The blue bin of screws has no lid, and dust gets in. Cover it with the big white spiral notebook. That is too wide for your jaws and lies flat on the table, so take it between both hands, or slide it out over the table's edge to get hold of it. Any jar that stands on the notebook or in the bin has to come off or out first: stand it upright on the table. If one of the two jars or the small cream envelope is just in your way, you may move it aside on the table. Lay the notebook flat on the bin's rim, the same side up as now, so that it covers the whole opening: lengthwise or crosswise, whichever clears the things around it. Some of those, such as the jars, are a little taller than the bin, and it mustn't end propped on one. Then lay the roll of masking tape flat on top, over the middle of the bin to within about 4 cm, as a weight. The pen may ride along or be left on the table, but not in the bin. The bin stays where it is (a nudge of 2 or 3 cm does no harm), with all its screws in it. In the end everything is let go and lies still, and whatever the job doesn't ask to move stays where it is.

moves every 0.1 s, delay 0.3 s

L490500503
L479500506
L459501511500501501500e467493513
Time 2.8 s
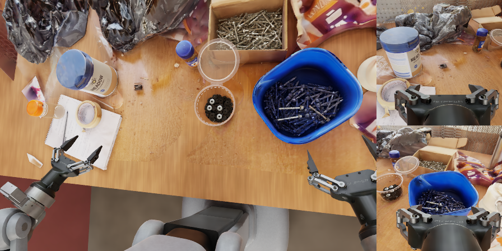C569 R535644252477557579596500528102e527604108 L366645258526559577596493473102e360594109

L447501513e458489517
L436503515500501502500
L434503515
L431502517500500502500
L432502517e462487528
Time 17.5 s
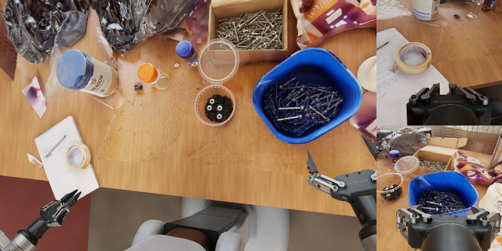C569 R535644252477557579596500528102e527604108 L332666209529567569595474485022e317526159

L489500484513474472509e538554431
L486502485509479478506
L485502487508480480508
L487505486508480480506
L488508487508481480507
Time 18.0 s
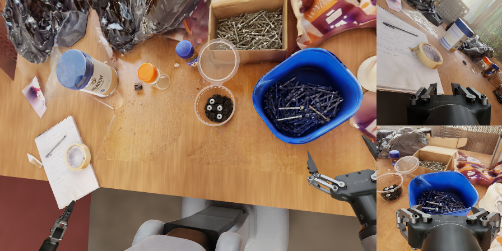C569 R535644252477557579596500528102e527604108 L328667199517533593566426514033e330550122

L488511488507481480505e534534476
L489516489507481479506e537536478
L488519490508480479500
L491526495508481481500
L494532496507481481500
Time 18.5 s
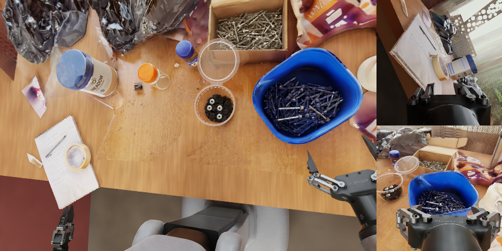C569 R535644252477557579596500528102e527604108 L323672192492518598526405520042e344567110

L497527498506486485500e534535494
L498521499504491489500e530526495
L495511498501494495500
L498504499
hold
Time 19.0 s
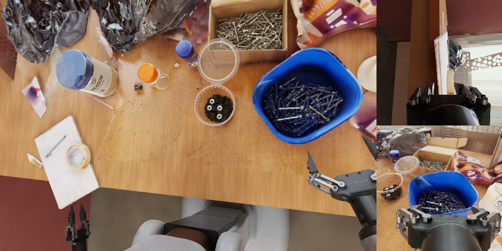C569 R535644252477557579596500528102e527604108 L321686190469512594492401511044e358584105

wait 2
L493500508502499501500
L487500516503497502500
L483500522505496503500
L482500522505496502500
L484500518504496502500
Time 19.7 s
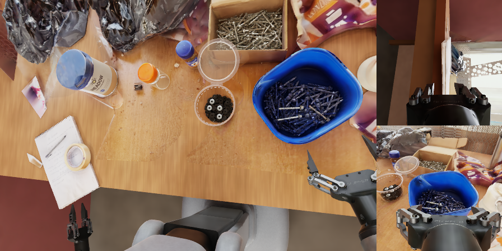C569 R535644252477557579596500528102e527604108 L318687193466511593492401508044e361588106

L488500514502497502500e506513504
L494501507501498501460e506507502
L498500502501499500460
L500501500500500500467
L501501500500500500486
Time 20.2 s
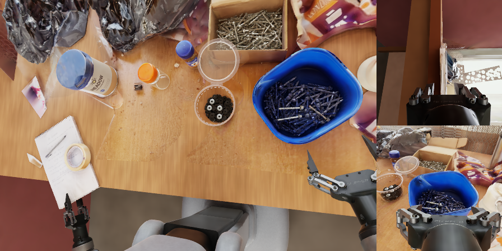C569 R535644252477557579596500528102e527604108 L312686201460504592495400502034e362595109

L501501500500500499491
L501501500500500499491
L501501500500500500491
L500492500
L500483500
L500467500
L500455502502500501491
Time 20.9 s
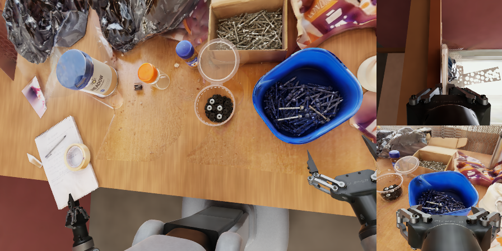C569 R535644252477557579596500528102e527604108 L312686201460504591494400502010e363593108

L499445506504501501491
L500443509505501501491
L500444510504500501491e501463489
L500445511503500501491
L501451509503501501491
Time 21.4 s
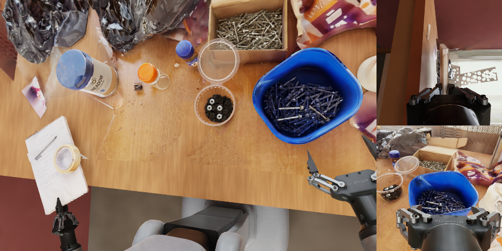C569 R535644252477557579596500528102e527604108 L312668200460504592494400502010e362579102

L501459508503501501491
L500476506
L500487505
L500493503
L499493502
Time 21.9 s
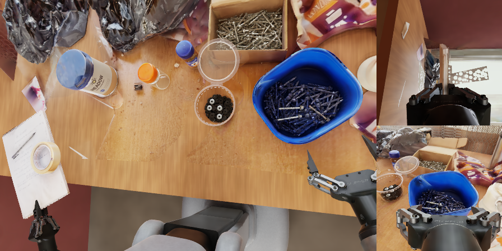C569 R535644252477557579596500528102e527604108 L312650203460503592495400501010e362564099

L499494502
L499494502
L499494502
L499496501
hold
hold
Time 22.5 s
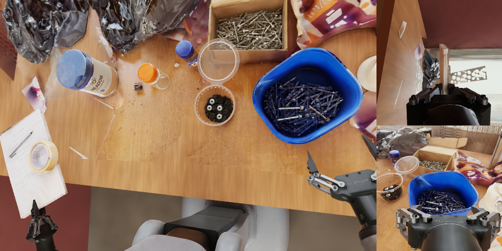C569 R535644252477557579596500528102e527604108 L312649203460502592495400500010e362563098

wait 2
L509500500500502500491
L517500500500505500491
L530501499500509500491
Re513488497 L537501498500512500491
Re515486496 L547503499500516499491
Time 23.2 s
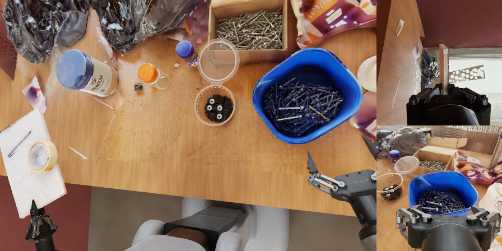C569 R535644252477557579596500528102e528604108 L315648204463501593496400499010e362563099

R499502498 L552503500499517499491
R499495502500498500491 L553503504499518499491
R499490504499497500491 L551501507500518500491
R500486507499496500483e532487506 L549500513500519499491e490502505
R499484508500496500487e535483507 L547500516500519499491e490504505
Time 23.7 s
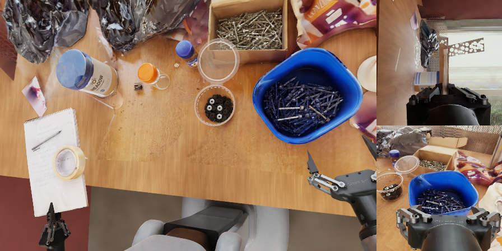C569 R535644252476557578596500529101e533601108 L338648204490501599496400501010e358560100

R500486505499496498481 L542500523500518500491
R500486505499496499487 L541499528500519500491
R499485507499495500482e533482510 L541499534500519499491
R500485508499495499488e536477511 L540499538500519499491
R501488506498495498482 L540498543501519499491
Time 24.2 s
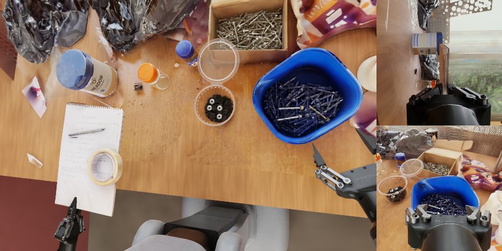C569 R534637254470559575593501536075e544598111 L361649214524501597497400502010e349563105

R500487506499496499487 L541497546501518500491e473526526
R500488506500497500486e526476509 L544497546501517500491e477528526
R499490505500497500492e527470507 L546497544500516499491
R500499501498498499495 L551498539500514499491
L554497535500512499491
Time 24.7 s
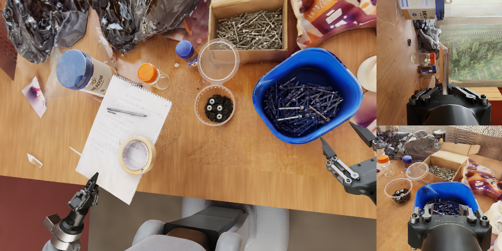C569 R534630258465559572590502543051e555592116 L382649236553501585498400503010e336573117

Re513476501 L558497529500511499491
Re515470501 L559496525501511499491
R500503500 L561498520501510499491
R500500501 L562500517500510500491
Re511476502 L563501514500509499491e526547512
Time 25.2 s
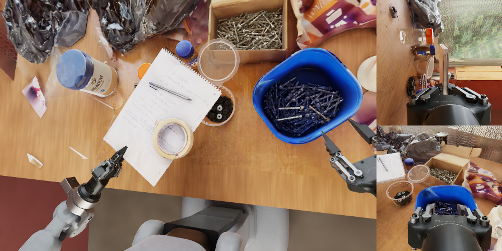C569 R534629258464561571590501545047e562583117 L409649253569501572498400504010e332590131

Re513470502 L563500513500508499491e536551508
R500502499 L562501513500507498491
L562501511500507499491
Re508479502 L563503509500507499491e545542513
Re510475503 L563503508500508499491e555542510
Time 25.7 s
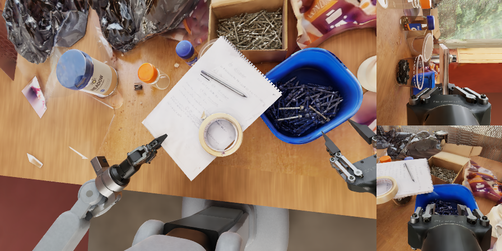C569 R534629258464561570590501545047e566575118 L440650261579501561499400504010e343612139

L560502509499506499491
L557502509500506500491
L551504506500506499491
Re507480503 L542505506499505499491
Re507479504 L525512503
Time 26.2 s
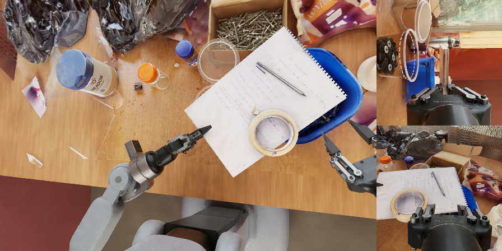C569 R534629258464561570590502544047e568570119 L471652265586502551500400503010e365630146

R500502498 L514515501
L506511499
L504503499
L503497499
L503497499
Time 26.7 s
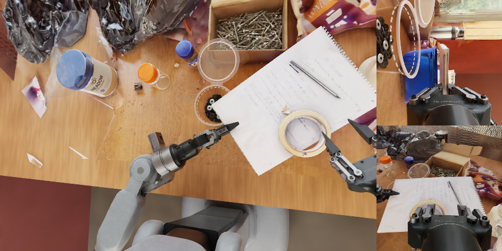C569 R534629258464561571590501544047e569566119 L482658267588502547500400504010e380636149

L503497499
L502498499
L502498499
hold
hold
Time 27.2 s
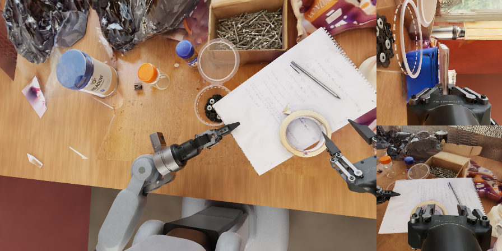C569 R534629258464561571590502544047e569565119 L482658267588502547500400504010e381636149

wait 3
R492505496500496500500 L500503500
R485509491500493500500 L500506500
R477517485499489500500 L500508500
R473520482499486500500 L500509500
R472521481499485501500 L500507501
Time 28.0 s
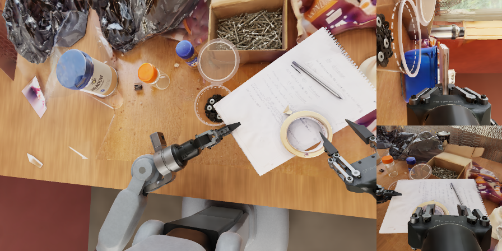C569 R531631257461560569587501549047e570564121 L483658267588501547499400504010e381636149

R473521481499486501500 L499508501
R476524485499488500500 L499507500500500500521
R479526488499490500500 L499506500500500501521
R486527495499495500500 L499506500500500501518
R492528499e511505519 L499506500499500502506
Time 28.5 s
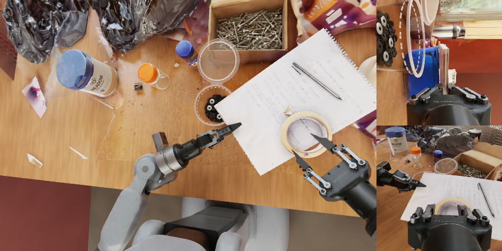C569 R518640251445560558573500569047e575561126 L483659267588500547498400504012e381636150

R495524502e509507518 L499507499
R496521503 L499507499
R498512501500499500460 L488507493
R499505499499499500460 L478505486
R500501500500500500465 L466501479e460485486
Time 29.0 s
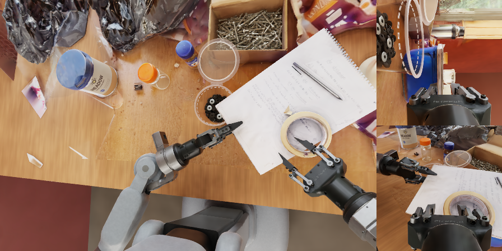C569 R514652251443560555570501571047e580562135 L483659267589500547498400504030e379635149

R500501500500500500484 L462496477e453480485
R500501500500500500484 L459490477
R500501500500500500484 L459482479
L466482485
L476487489e468480495
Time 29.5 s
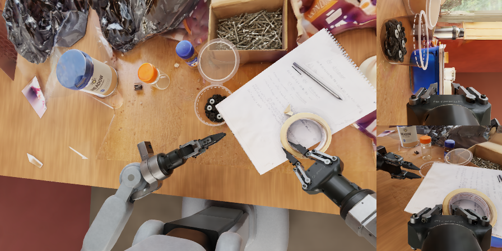C569 R513653251442560555569501572017e582562137 L467658258588501547499400505030e365629143

R500495499 L489493494e473487503
R500489499 L497500496
R500484500 L502500498
R500482501
R500488501 Le493498504
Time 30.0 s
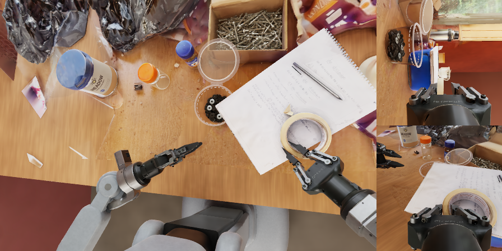C569 R513652250442561554569501572017e581562136 L456653253588501547499400504030e353621139

R499495501 Le493498504
hold
hold
hold
R498498509
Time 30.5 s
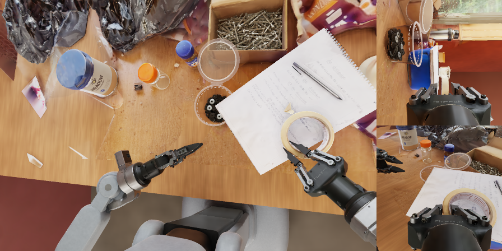C569 R514647251442561555569501572017e580562135 L456653253588501547499400504030e352620140

R497497519500499500490
R495496532500497500490
R494496539
R495502536501498499490
R496509529
R498516517500498499490
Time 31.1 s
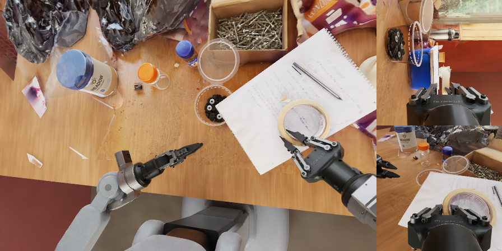C569 R511646262441560553568502573017e585562146 L457653253588501547499400504030e351620140

R500518508
R501514502
R501509499
R500503500500500500522
R500503499499500500523
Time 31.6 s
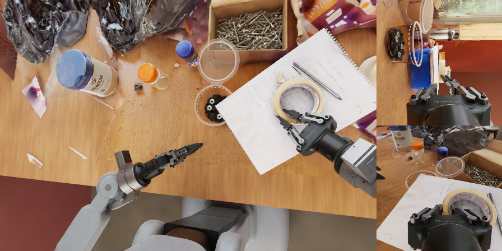C569 R510652270440561552567501575017e590559164 L457653253588501547499400504030e351620140

R501502499499500500519
R501501499500500500506
hold
hold
hold
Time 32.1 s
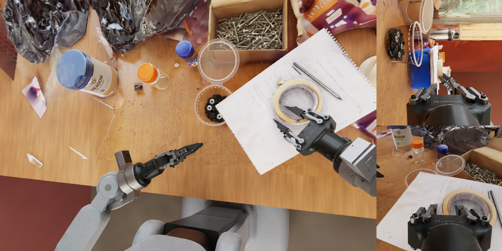C569 R510652270440561552566501575037e590559163 L457653253588501547499400504030e351620140

R502490498
R504479497
R518469492502500502500
R532467486504500503500
R543475484504502504500
R545482483504502504500
R536490487503502502500e482510465
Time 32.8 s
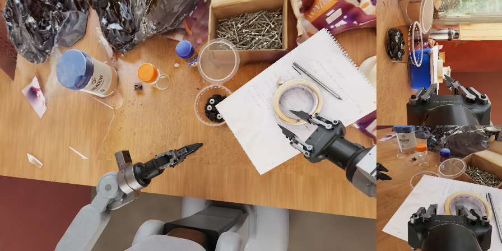C569 R516643265438559552565502576038e586563150 L457653253588501547499400504030e351620140

R526494492502502501500e487507478
R512494498
R506497501
hold
hold
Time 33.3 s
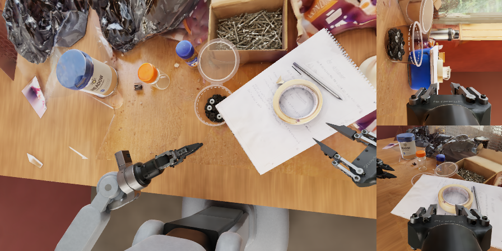C569 R531638258436554555566502575038e578568132 L457653253588501547499400504030e351620140

hold
hold
hold
hold
hold
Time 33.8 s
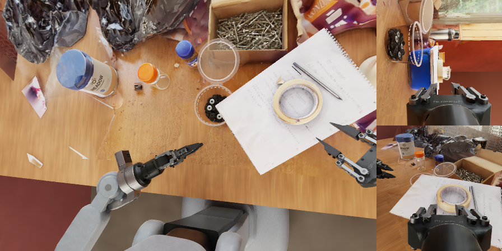C569 R531638258436554555567502575038e578568132 L457653253588501547499400504030e351620140

hold
hold
hold
hold
hold
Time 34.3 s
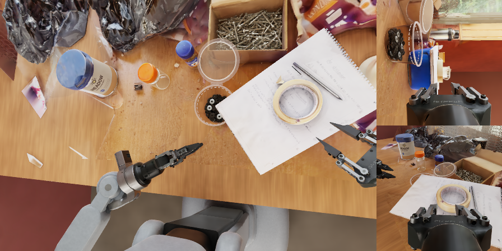C569 R531638258436554555567502575038e578568132 L457653253588501547499400504030e351620140

hold
hold
hold
hold
hold
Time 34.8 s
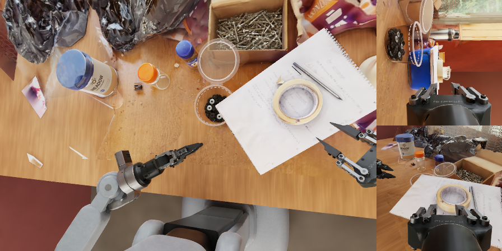C569 R531638258436554555566502575038e578568132 L457653253588501547499400504030e351620140

done
